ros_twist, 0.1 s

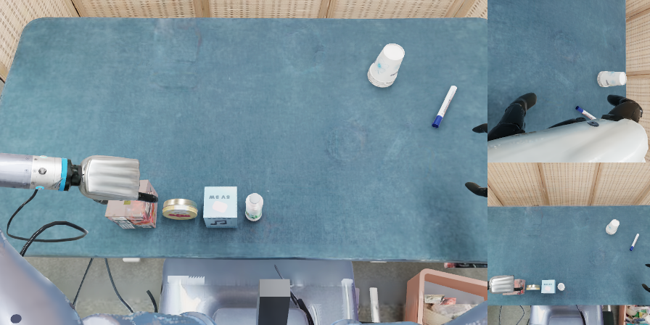R 323 -374 238, 51 40 -76, 82 3 57, 91, tips -2 79 136, -9 155 141, -21 78 98, -34 85 78, -49 82 68. L 272 283 112, -1 0 -100, 3 -100 0, 88, tips -11 74 138, -1 150 142, 12 81 93, 28 85 80, 45 83 72. Camera 24 35 876, 40 1 -91, 3 -100 0

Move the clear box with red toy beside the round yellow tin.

right_twist: {linear: {x: 0.000, y: 0.000, z: 0.000}, angular: {x: 0.00, y: 0.00, z: 0.00}}
right_gripper: {position: 0.096}
right_thumb: {thumb_x: 0.000, thumb_y: 0.000, thumb_z: 0.000}
right_index: {index_x: 0.000, index_y: 0.000, index_z: 0.000}
right_middle: {middle_x: 0.000, middle_y: 0.000, middle_z: 0.000}
right_ring: {ring_x: 0.000, ring_y: 0.000, ring_z: 0.000}
right_little: {little_x: 0.000, little_y: 0.000, little_z: 0.000}
left_twist: {linear: {x: 0.022, y: 0.017, z: 0.082}, angular: {x: -0.25, y: -0.12, z: 0.51}}
left_gripper: {position: 0.096}
left_thumb: {thumb_x: 0.000, thumb_y: 0.000, thumb_z: 0.000}
left_index: {index_x: 0.000, index_y: 0.000, index_z: 0.000}
left_middle: {middle_x: 0.000, middle_y: 0.000, middle_z: 0.000}
left_ring: {ring_x: 0.000, ring_y: 0.000, ring_z: 0.000}
left_little: {little_x: 0.000, little_y: 0.000, little_z: 0.000}
